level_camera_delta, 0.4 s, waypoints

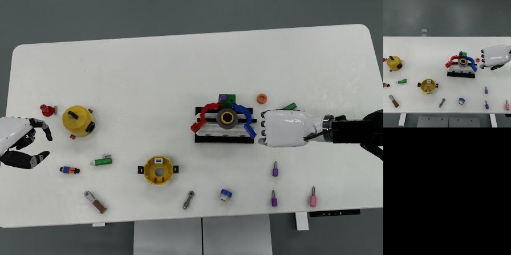R 201 796 219, 0 99 -12, -100 1 8, 31, tips -42 124 188, -44 175 205, -49 122 151, -69 128 142, -89 134 133. L -320 740 190, 65 76 -1, 11 -9 99, 23, tips 37 99 198, 41 158 210, 44 111 155, 65 115 148, 87 119 142. Camera 959, 0 95 30, 100 0 0

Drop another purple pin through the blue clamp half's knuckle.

R513507484498503501506t500500500i500500500m500500500 L500500500500500500502t500500500i500500500
